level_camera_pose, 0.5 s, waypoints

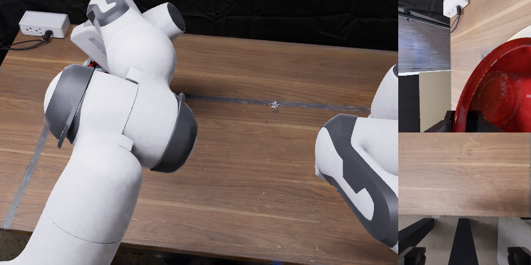R 304 774 477, 0 100 -4, 99 -1 -10, 78. L -270 882 899, -78 62 8, 61 79 -9, 3. Camera 1067, 0 79 62, 100 0 0
R576693369500600496599499490078 L433721475422562508561579491003

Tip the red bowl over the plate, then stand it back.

L434718477418556509555583493000
